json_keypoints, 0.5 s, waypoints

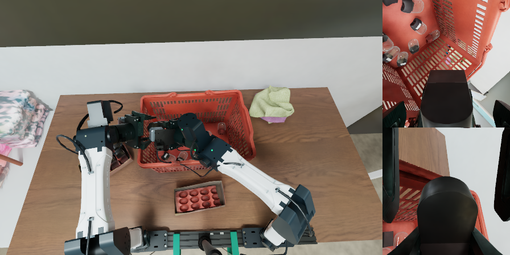R 370 157 297, 53 74 -41, 70 -11 71, 37. L 362 184 314, 46 -66 -60, 74 -9 66, 74. Camera 46 59 916, 46 -2 -89, -3 -100 0
{"right": {"points": [306.7, 67.4, 345.8, 350.3, 159.9, 276.9, 390.2, 153.5, 317.1]}, "left": {"points": [307.0, 263.2, 385.6, 396.7, 179.8, 345.2, 326.6, 188.3, 282.5]}}

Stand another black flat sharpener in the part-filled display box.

{"right": {"points": [306.7, 67.7, 345.9, 354.1, 159.2, 280.1, 387.1, 153.9, 313.4]}, "left": {"points": [307.5, 263.7, 384.4, 389.2, 183.9, 333.6, 336.8, 190.0, 287.8]}}
